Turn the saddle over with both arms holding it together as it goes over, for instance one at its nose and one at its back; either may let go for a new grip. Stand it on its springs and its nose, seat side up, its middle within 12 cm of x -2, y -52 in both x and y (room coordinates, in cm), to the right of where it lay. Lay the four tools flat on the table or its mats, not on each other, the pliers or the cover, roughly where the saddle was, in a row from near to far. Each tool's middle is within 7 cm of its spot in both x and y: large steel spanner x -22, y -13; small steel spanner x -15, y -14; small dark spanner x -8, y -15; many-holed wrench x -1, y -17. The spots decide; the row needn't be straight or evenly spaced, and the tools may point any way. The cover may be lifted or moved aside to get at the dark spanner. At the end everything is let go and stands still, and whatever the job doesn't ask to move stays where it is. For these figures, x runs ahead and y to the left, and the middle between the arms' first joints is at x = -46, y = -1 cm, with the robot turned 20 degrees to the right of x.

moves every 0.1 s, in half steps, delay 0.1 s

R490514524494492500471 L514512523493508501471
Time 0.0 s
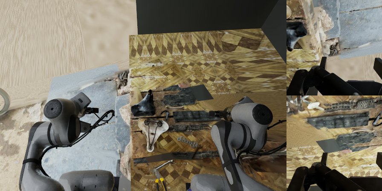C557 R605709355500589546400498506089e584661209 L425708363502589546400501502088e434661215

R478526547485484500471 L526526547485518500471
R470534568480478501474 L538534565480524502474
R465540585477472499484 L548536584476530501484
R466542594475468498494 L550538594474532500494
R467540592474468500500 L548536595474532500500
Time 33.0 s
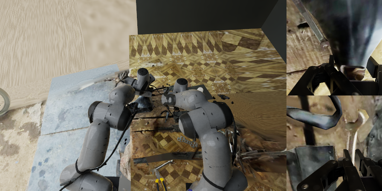C557 R564803418500600500501500600017e568664325 L502799454503598519402499517063e462684343

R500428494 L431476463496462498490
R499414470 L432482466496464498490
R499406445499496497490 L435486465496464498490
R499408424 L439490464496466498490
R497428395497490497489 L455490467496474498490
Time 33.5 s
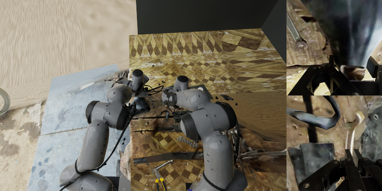C557 R562794416499600501499499600002e569659321 L490802453499598519400499500063e460682342

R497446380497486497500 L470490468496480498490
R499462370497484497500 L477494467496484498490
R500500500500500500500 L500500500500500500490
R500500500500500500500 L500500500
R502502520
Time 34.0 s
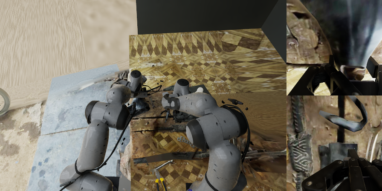C557 R560789405498600499495501600000e571652312 L489803453499598520400500496063e460682342

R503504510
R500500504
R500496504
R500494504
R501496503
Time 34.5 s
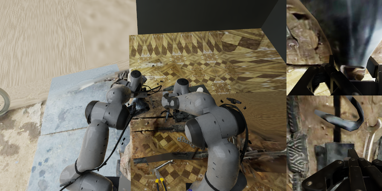C557 R560790406499600499495501600000e570653314 L489803453499598520400500497063e460682342

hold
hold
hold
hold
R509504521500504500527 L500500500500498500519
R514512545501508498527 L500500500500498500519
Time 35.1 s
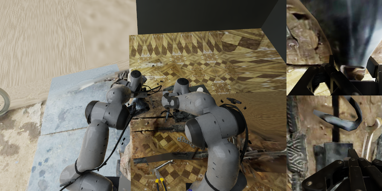C557 R560790407499600499495501600003e570654315 L489803453499598520400500497063e460682342

R518518566499512497524 L500500500500498500519
R519526579500516496514 L498498499500498500512
R514532562500512496505 L499460497
R506538539499510497500 L499426497
R499536519497506497500 L500408494
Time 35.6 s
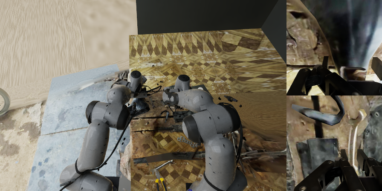C557 R564793417500600500500500600026e569658320 L489802455499598521400500496082e460682342

R495538507498506499500 L500400483492490499500
R495538507 L500402474485484500500
R494536504 L514412467481480499500
R495534507 L525426465481478499500
R494526509 L526448468483482500500
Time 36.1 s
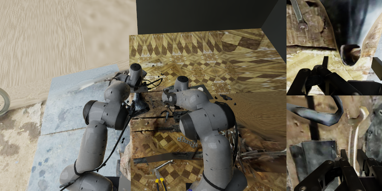C557 R564799417500600498502502600026e568662323 L490788455500599516401501490082e459677340

R492520510 L531466467485482500460
R492514510 L530480469487484501460
R492510510 L527486470488484502460
R493510508 L525490476489486500465
R493510508 L521492480491488501474
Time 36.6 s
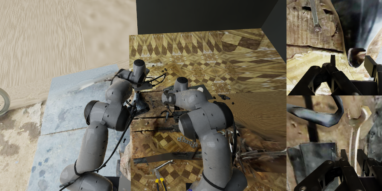C557 R564801417500600498502502600026e567663325 L496784452499599510402501483049e461677339

R493508508 L513492484493490501485
R493510508 L505494487493492501494
R493512508 L501494487495494502500
R493512508 L498492488495494502500
R495510507 L498492488495494502500
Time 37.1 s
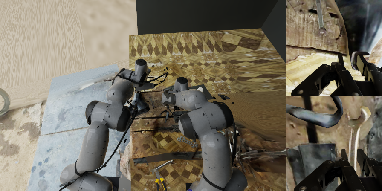C557 R564802417500600499502501600026e567664325 L498784451500600509402501481033e462677339

R496508500 L498492488495494502500
R495506496 L499492491
R496508494 L500494494
R495510491 L500496496
R495510491 L499498497
